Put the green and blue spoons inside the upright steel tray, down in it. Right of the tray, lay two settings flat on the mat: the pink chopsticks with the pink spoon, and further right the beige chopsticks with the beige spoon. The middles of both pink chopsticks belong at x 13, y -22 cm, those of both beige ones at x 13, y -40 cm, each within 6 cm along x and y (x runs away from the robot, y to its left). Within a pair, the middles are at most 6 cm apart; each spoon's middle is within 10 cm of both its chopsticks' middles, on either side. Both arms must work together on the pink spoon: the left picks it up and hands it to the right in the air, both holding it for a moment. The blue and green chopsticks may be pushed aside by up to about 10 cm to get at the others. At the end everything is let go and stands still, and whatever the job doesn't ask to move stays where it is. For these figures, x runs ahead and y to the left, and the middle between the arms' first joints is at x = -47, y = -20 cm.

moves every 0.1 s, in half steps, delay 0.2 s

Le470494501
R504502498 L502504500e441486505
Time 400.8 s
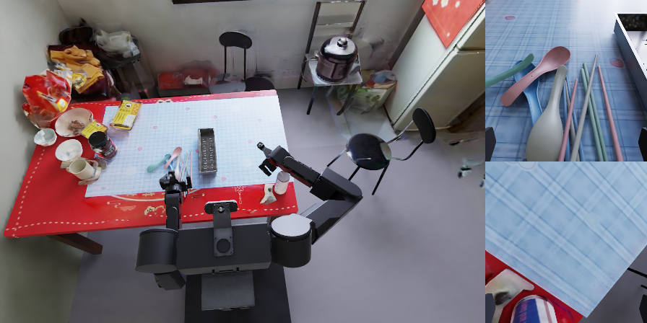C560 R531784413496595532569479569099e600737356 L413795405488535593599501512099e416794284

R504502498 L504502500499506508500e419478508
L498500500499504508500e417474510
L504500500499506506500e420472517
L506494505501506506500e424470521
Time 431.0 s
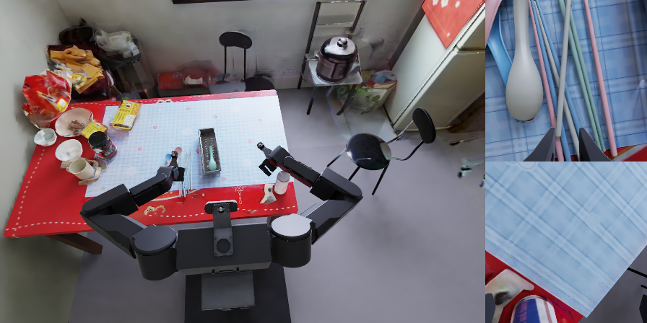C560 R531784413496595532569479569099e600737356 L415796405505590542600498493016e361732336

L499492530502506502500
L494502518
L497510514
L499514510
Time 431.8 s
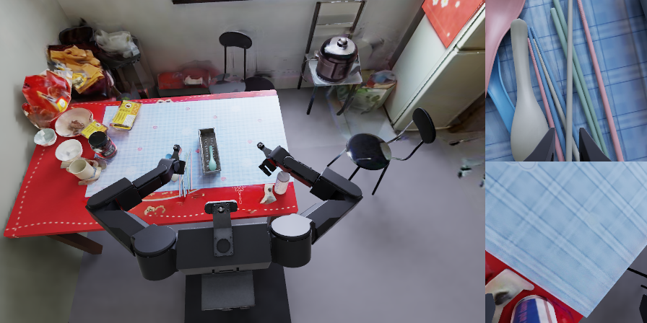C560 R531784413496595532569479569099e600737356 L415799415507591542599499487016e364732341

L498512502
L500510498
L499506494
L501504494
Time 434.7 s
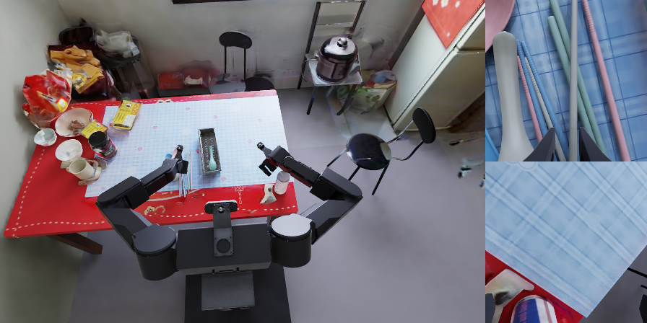C560 R531784413496595532569479569099e600737356 L416810421506590542599500487016e369737346

L514516503
L512514503
L512512501
L512510499
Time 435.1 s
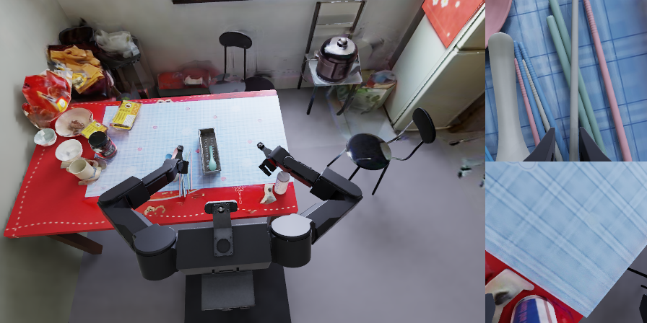C560 R531784413496595532569479569099e600737356 L416811422506591542599500487016e370738346

L514508499
L514508499
L512506501
L506504501
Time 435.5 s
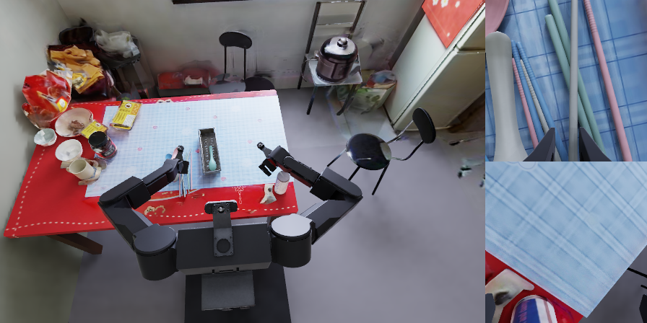C560 R531784413496595532569479569099e600737356 L416812422506591542599500487016e370738347

hold
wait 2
L500502498500500500495
L500504496500500500495
L500506496500500500495
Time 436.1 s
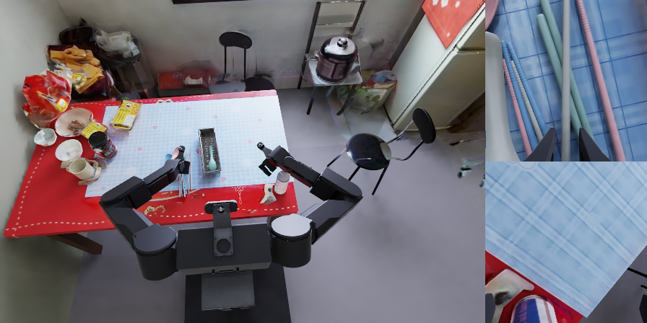C560 R531784413496595532569479569099e600737356 L417813422506591542599499487015e371739347

L500506496
L500506496
L500504496
L498502498500500500495
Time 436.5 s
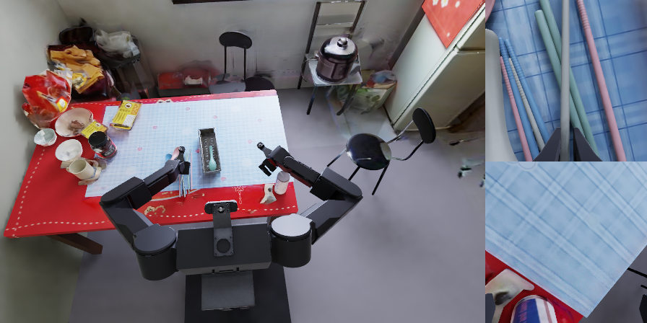C560 R531784413496595532569479569099e600737356 L417814422506591542599499487008e371739347

L500502498500500500495
hold
hold
hold
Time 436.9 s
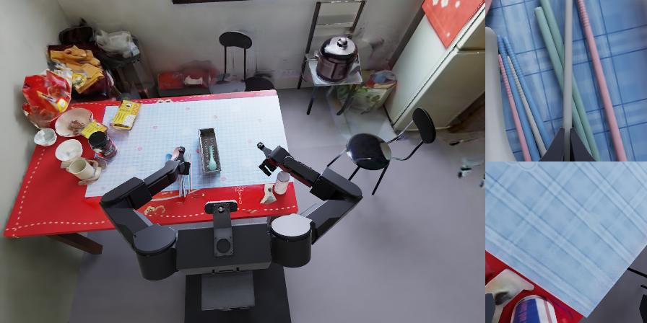C560 R531784413496595532569479569099e600737356 L418814421506591542599499487003e371739347

L500488498500500500505
L500474498
L498446502
L496422504
L491400511506500501500
L479394512506498501500
L463430507506496503500
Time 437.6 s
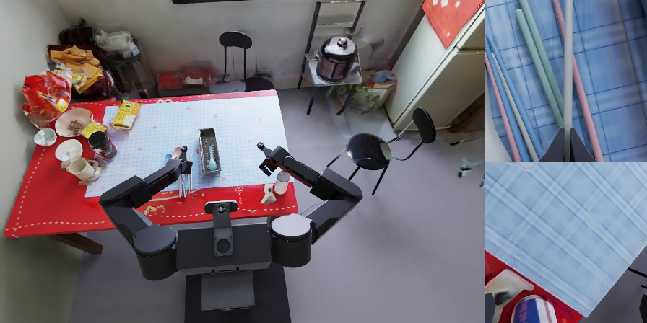C560 R531784413496595532569479569099e600737356 L422808420508592539599498484003e371737348

L461462506506494503500
L466480503504494502500
L466482503
L466484501
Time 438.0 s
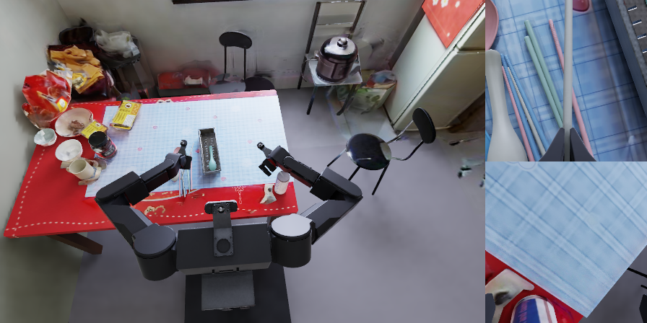C560 R531784413496595532569479569099e600737356 L423798421508591540599499483003e369732348

L466484503
L474488502
L488490503
L496492502
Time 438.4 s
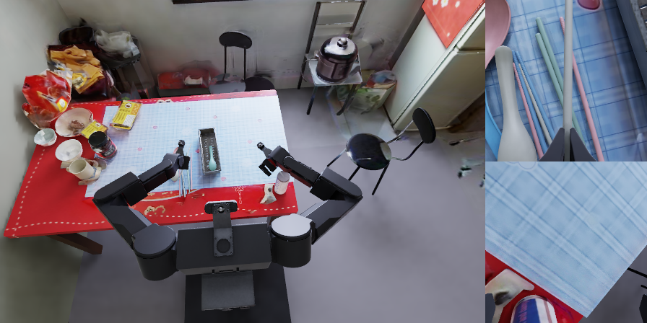C560 R531784413496595532569479569099e600737356 L420798421506591541599500485003e368732347

L494494501
L494496501
L496496502
hold
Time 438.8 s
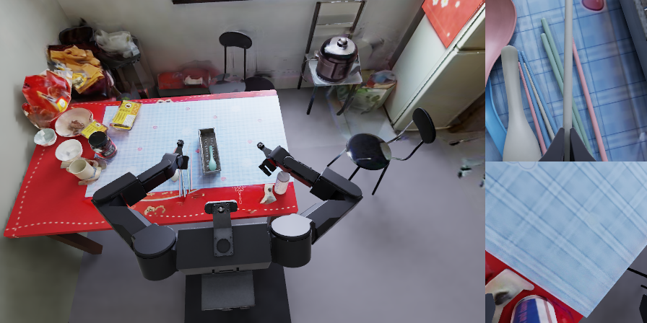C560 R531784413496595532569479569099e600737356 L419797420506591541599500486003e367731346

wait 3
R496500502500500502500e498500502
R482502504497502510500e495500508
R465502509494504520500e491496513
R454498518494506526500e486492521
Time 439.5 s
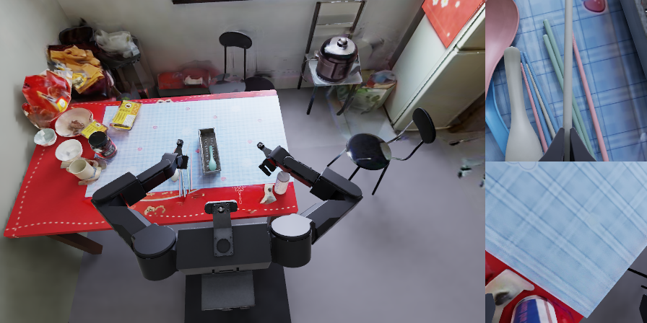C560 R531784413494595532569481569099e600737356 L418797421506591542599500486003e367731346

R441492529495510532500e477490530
R433488534493514535500e473488536
R432488538491516535500e470486537
R431482546491520535500e466482541
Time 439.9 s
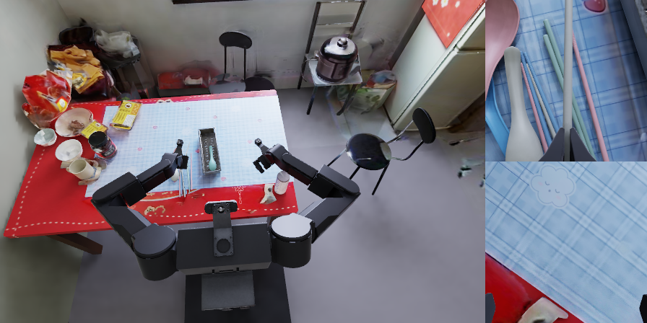C560 R520783415474593527575502566099e597736359 L418797421506591542599500486003e367731346

R435480550489526535500e464478541
R441478555491530533500e464474541
R446478557491530529500e464472541
R457480556490530525500e462470539
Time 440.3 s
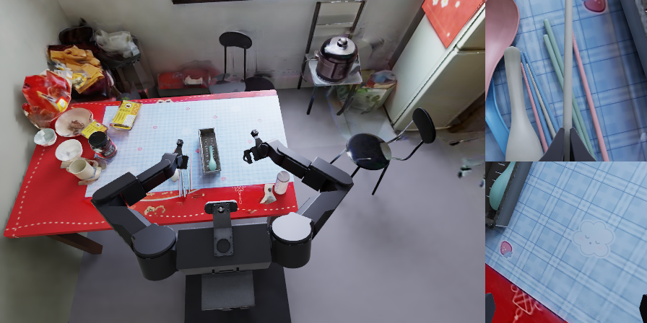C560 R505779423452584525580531551099e591732367 L418797421506591541599500486003e367731346

R465482557490532521500e462470537
R475486554491532513500e465470533
R480488546491528509500e467472529
R482488541493524507500e472474525
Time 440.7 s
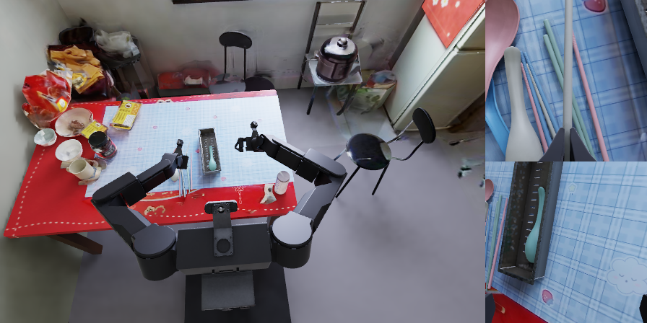C560 R495776433442575531581551528099e585727374 L418797421506591541599500486003e367731346

R489490535495520506500e476476520
R495492528496516502500e483480514
R498496518498510500500e489486509
R497496510e493492505
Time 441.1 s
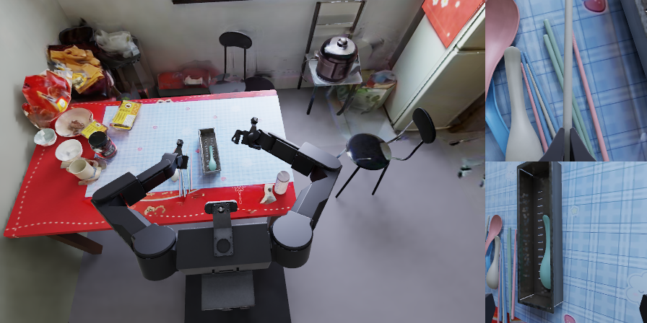C560 R492774439443574536581558511099e580723378 L418797421506591542599500486003e367731346

R500498504
R499496506
R499496506
R500496504
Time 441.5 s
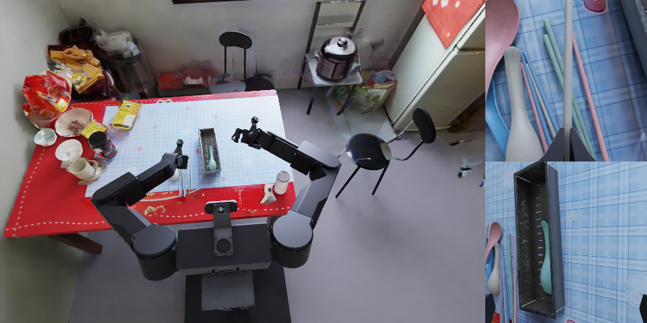C560 R492774440444574537581558508099e579722379 L418797421506591542599500486003e367731346

hold
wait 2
L532496505500498484500
L561490512499494468500
L549496511500496478500
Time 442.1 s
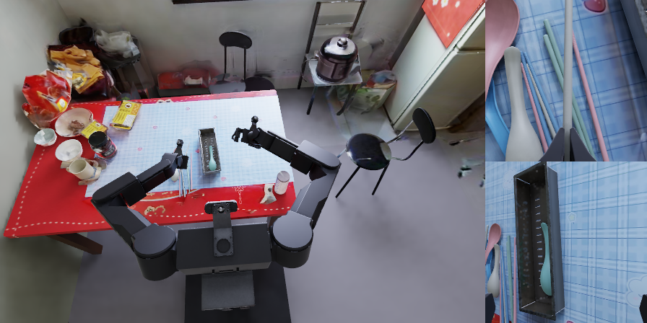C560 R492774441444574537581558508099e579722379 L419796421508591541599498486003e367731346

Re499530494 L560508504498498478500
Re499536492 L590506504497498466500
R492504495497500506500 L582504506498500474500
R501516492 L590504508498500474500
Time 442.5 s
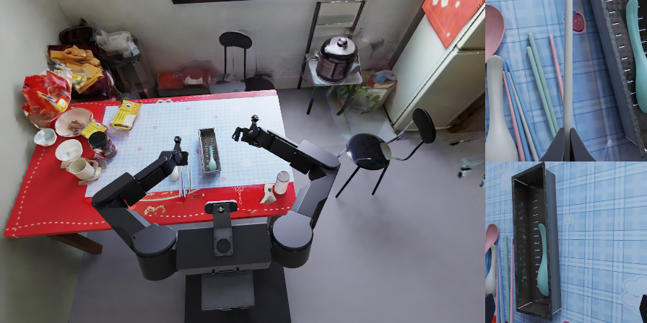C560 R492772442445574538582557509099e578722379 L424792423520588543598481493003e367733345

R502510496 L597502511497498466500
R502506496 L582506508496502476500
Re499526494 L584506506496500474500
R500496502e499524494 L591502511497496464500
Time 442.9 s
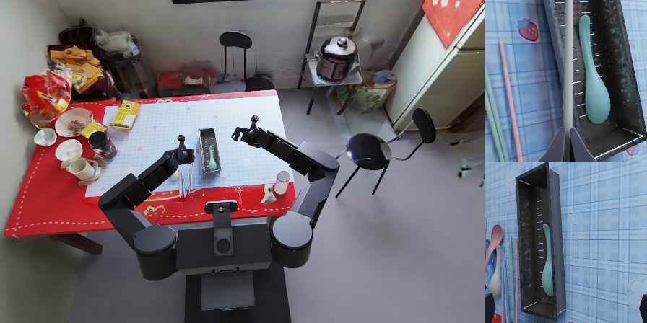C560 R492773441444574537581558508099e578725378 L435790425535583545593463496003e370739345

R496496500 L582508504496500474500
L586508502496500474500
R502498502 L593498511497496466500
L582504504496500474500
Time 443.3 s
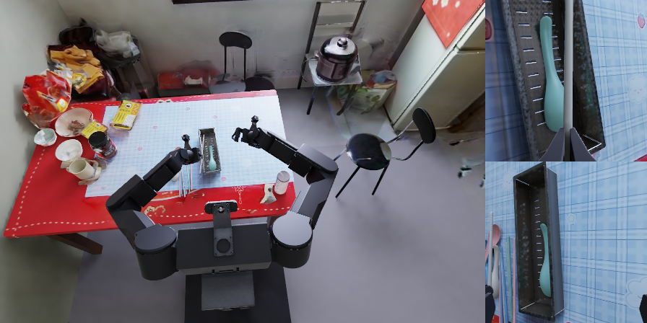C560 R492774441444574537581558508099e578728378 L444789427547576546585448499003e374745346

R473504489500502500460 L582508500496502476500
R446512477500500500460 L578502505497496472500
R431514465500494502460 L584502506497498472500
R439514470500496502465 L588502500497500472500
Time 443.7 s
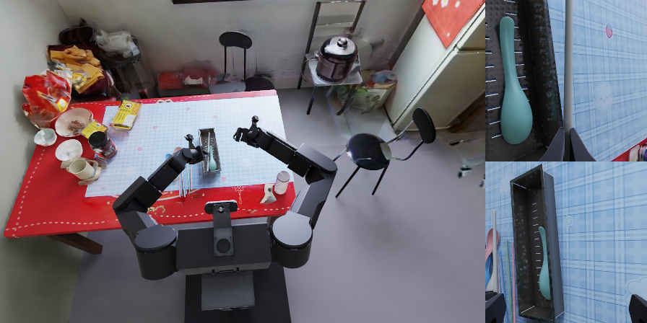C560 R490774441445574538582557505074e577728378 L453787429557567548575434502003e378750346

R457514482500498500480 L576504501496498474500
R463514486500498500494 L570506501496500478500
R469512489e476522502 L566506498496500480500
R481514490e484520499 L557506497498502484500
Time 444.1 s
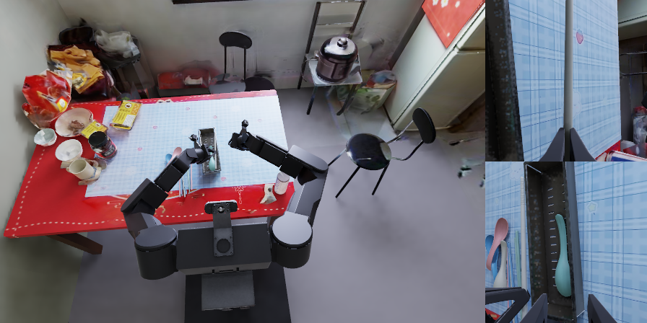C560 R479776437444574537581558507027e570732380 L462785431565557550564423504003e383756346

R486516495 L547508494497504490500
R493514505 L539510494495502493500
R491514505 L539508494497502494500
R495518508 L543504494499504494500
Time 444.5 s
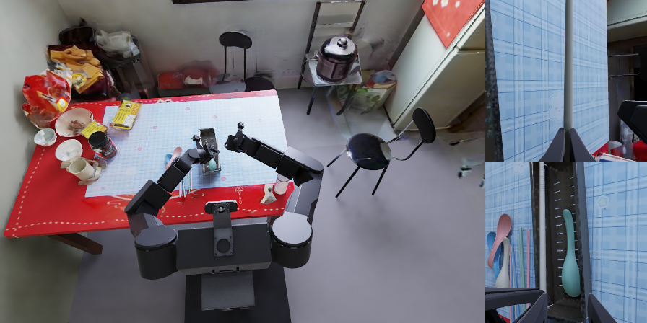C560 R475778435443574537581558508027e567735381 L465785431568553551559420504003e386758346

R495522508 L543506492497504494500
R495522508 L543506492497504494500
R498518504 L531506493
R502514502 L510506497
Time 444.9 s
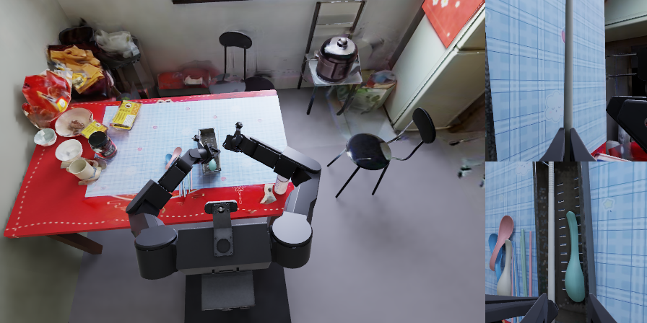C560 R473779436443573537581559508027e565736381 L468785431569552550558419504003e386759347

R506512503 L502504500
R506512501 L504502498
R504510500 L504502498
R504510500 L504500498
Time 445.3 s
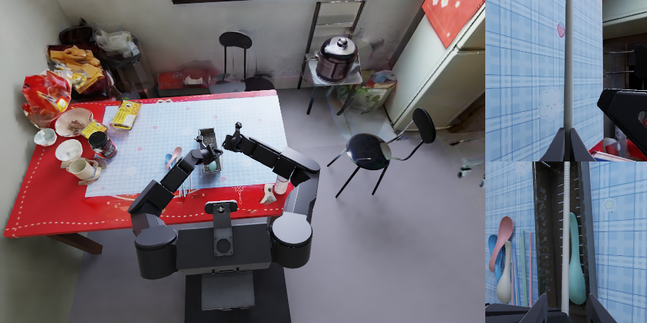C560 R472780437443573537580559508027e564736381 L469785431570551549557418504003e388760347

R504510500
R502506500
hold
hold
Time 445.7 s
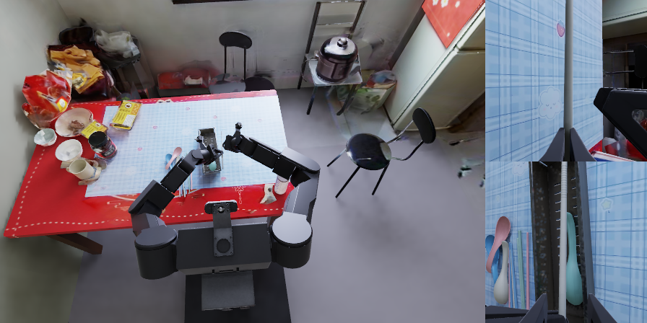C560 R473781437443574537581558508027e564736381 L470785431570551549557418504003e388760347

hold
R490508503
R484514504
R484512502
R490512503
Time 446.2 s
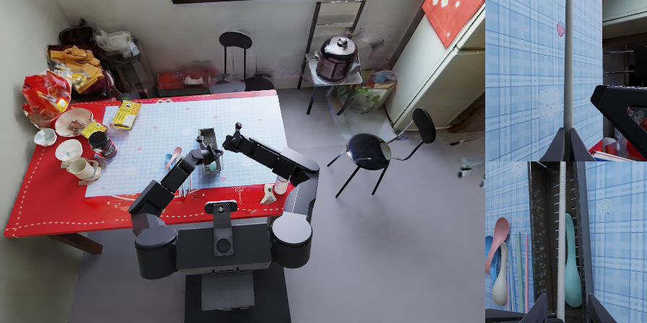C560 R472782437444574537581558508027e563737381 L470785431570551549557418504003e388760347

R493510507
R493514507
R489514505
R491514505
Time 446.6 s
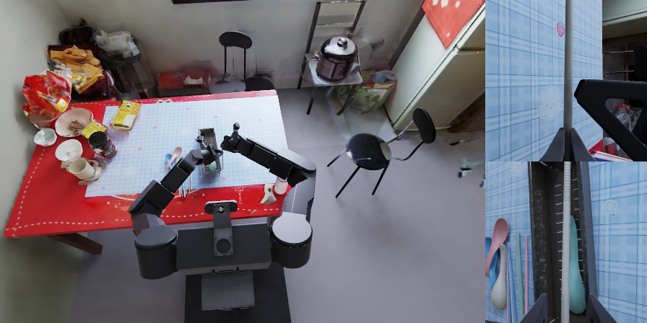C560 R469784438444574537581558508027e560738382 L470785431570551549557418504003e388760347

R491512505
R496510504
R498504502
hold
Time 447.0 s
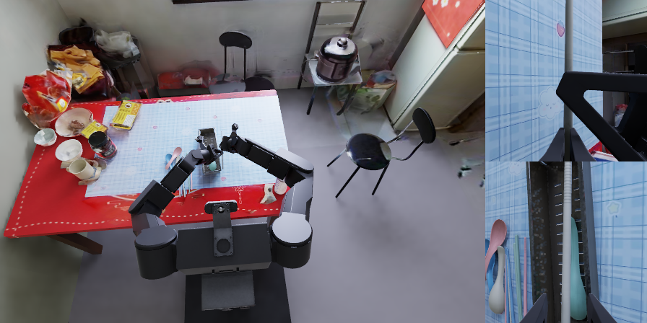C560 R468786439444574537581558508027e558738382 L470785431570551549557418504003e388760347

R498500500500500500473
R498500500500500500473
R498500500500500500487
hold
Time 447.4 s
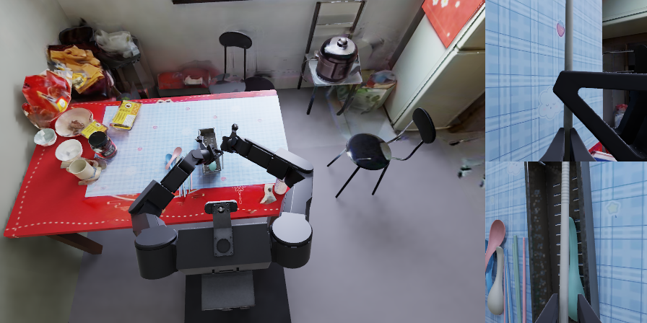C560 R467787439443574537581558508008e558739382 L470785431570551549557418504003e388760347

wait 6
L500500500500500500519
L500500500500500500519
L500500500500500500512
hold
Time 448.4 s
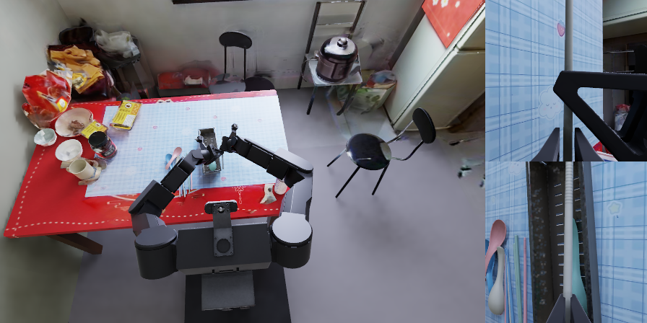C560 R467787439444574537581558508003e558739382 L470786431570551549557418504015e388760347

hold
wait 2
L473492489500500502500
L446482479500500504500
L424476475501500506500
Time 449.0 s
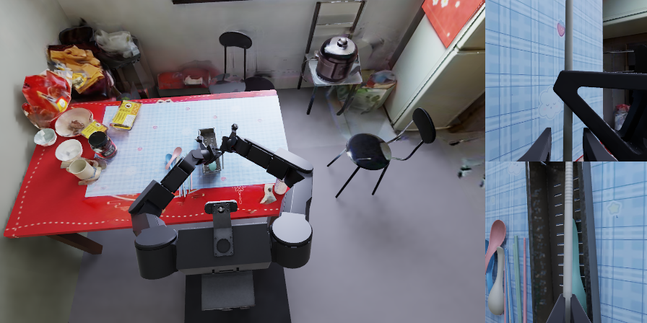C560 R467787439444574537581558508003e558739382 L470785430570551549557418505022e388760347

R529504507500500496498 L403492483502498518500
R559508514501500492498 L402510491501498528500
R579506519503502488498 L416512492501500530500
R564500522503504492498 L440508494500500520500
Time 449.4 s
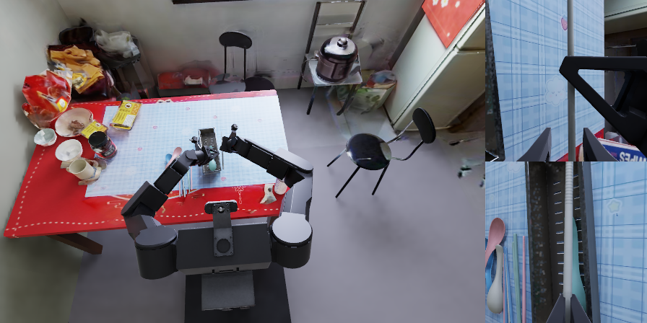C560 R468788439444575536582557509003e558738382 L463783426569555547560420504022e382758344

R550500523503500488498 L436504496502500520500
R554502529506498480498 L427514491502500526500
R569502541506502476498 L411516490501500532500
R549494535505504486498 L428510493500498522500
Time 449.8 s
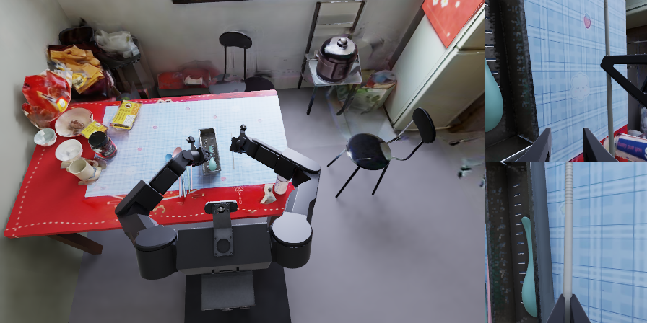C560 R481792441451579536586550508003e564736381 L456785424563563545570428502022e378753343

R559498536505504484498 L434506494500498522500
R567504536504500480498 L427512489500500526500
R580504544506502476498 L413512490501500530500
R563496538505506484498 L426508495502498522500
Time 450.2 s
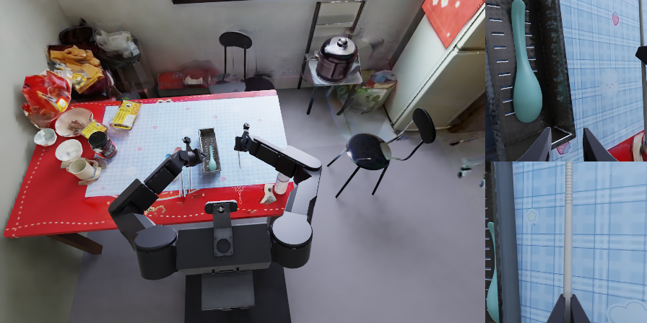C560 R489795445460584536592539510003e565733382 L448787423555571544579439501022e374749343

R559498532503504486498 L434508492500500522500
R563502534506502480498 L427512489499502528500
R580504544506504476498 L411510490499500530500
R559496536503504484498 L424506493500496520500
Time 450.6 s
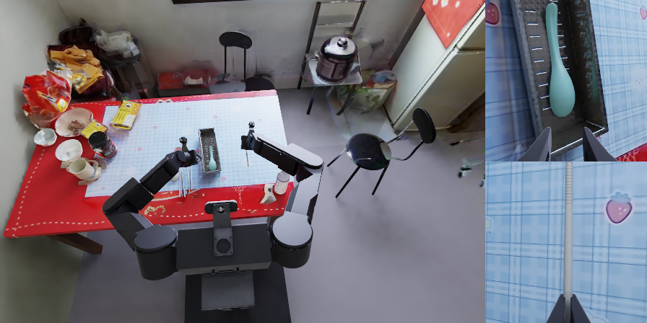C560 R499799449471588538596527511003e566730383 L440789422545578543587450498022e370744343

R561496536505504484498 L429508489500498520500
R567498536506502480498 L425512487499500528500
R581504540504504476498 L411512486499498530500
R559494534505504484498 L430504491500498520500
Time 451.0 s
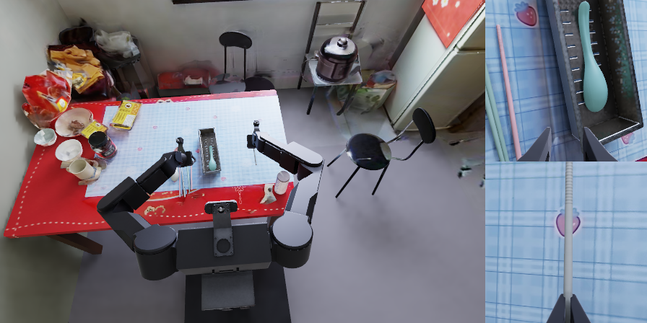C560 R510802454482590539598514512003e565728384 L432791421535584542593463497022e368740342

R542512528505504490498 L423508487500500524500
R534532525505502490498 L405512485501500534500
R538536520503504490498 L409508485499498528500
R516540503 L419512486498498526500
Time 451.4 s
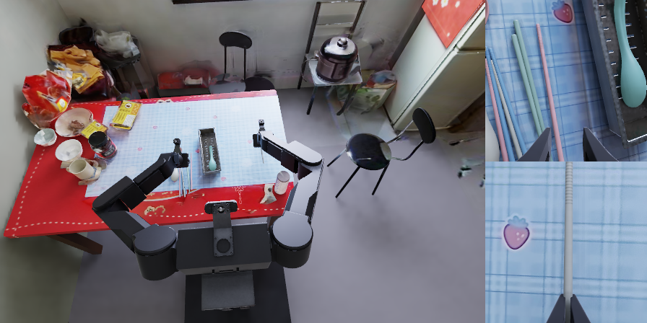C560 R520805459492591542599504511003e564727384 L423793420522588542597478495022e366736342

R504538498 L425516491500498526500
R502534500 L425516491498498524500
R506520501 L431510489498496518500
R506508501 L440512498499492510500
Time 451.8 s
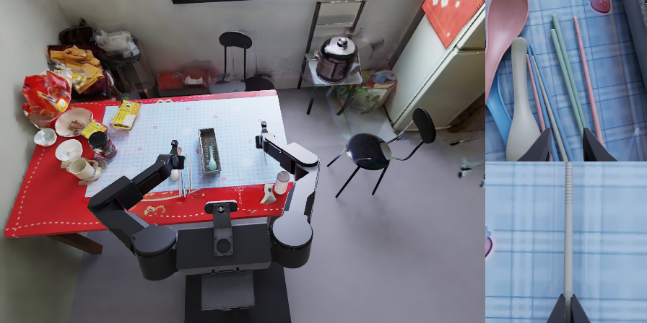C560 R523812460494590542599501510003e561730384 L416796419510590542599493491022e364733342

R504500502 L447518503499494508500
R504500502 L452522501499494508500
R504500502 L460522500499494506500
L468520499500496504500
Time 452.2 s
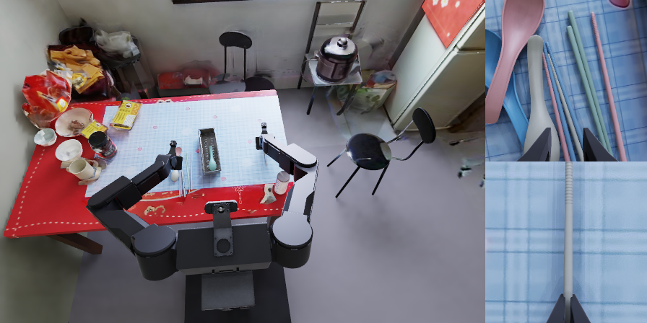C560 R523814460495591542600501510003e560731384 L412797419507591542600496492022e364732342

L472520499498496504500
L472524497496496504500
L474522498498496504500
L480518496
